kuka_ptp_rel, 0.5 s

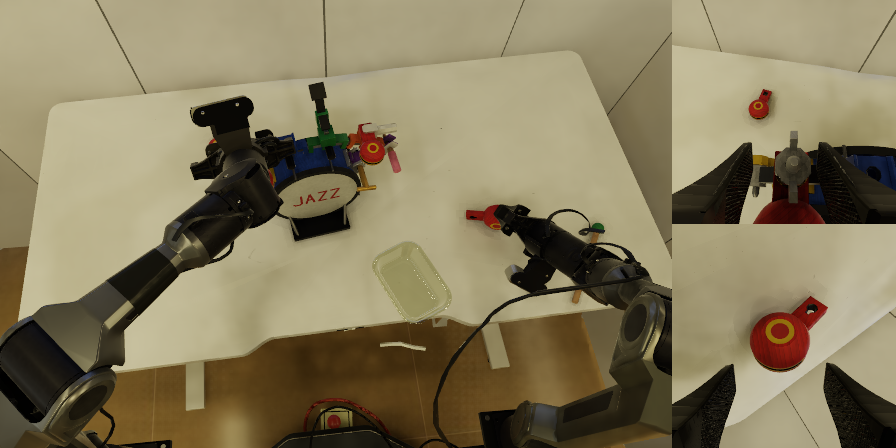R joints -26 97 -33 -70 -30 -100, 358 -362 62, 74 18 -65, 26 81 52, 66. L joints -44 103 -90 50 56 -78, 434 100 241, 75 15 -64, 22 -98 3, 46. Camera -7 -15 868, 43 -3 -90, -7 -100 -1

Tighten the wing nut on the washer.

L: PTP_REL {A1 -0.34, A2 0.42, A3 -0.59, A4 -0.12, A5 0.54, A6 -0.12}
L: GRIP(36.9)
